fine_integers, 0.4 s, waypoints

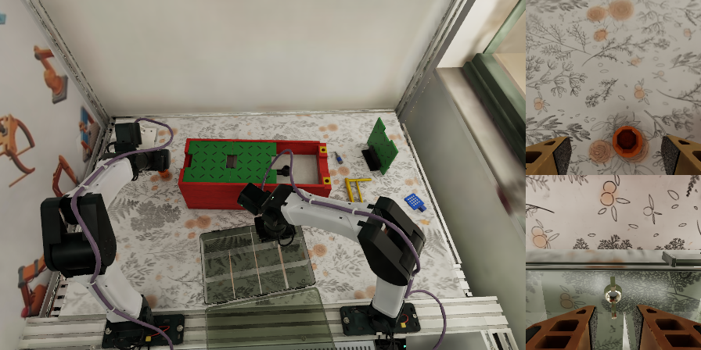R 230 -39 46, 13 0 -99, 13 -99 2, 25. L 482 325 99, 64 -1 -77, -5 -100 -4, 61. Camera -102 16 879, 54 -3 -84, -5 -100 1
22965,-3868,4650,31174,2114,1993,2462,48152,32495,9923,-29383,953,-10597,6069

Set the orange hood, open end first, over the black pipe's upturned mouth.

22964,-3870,4651,31171,2092,1993,2511,47918,31965,7957,-30578,1995,-8217,5992
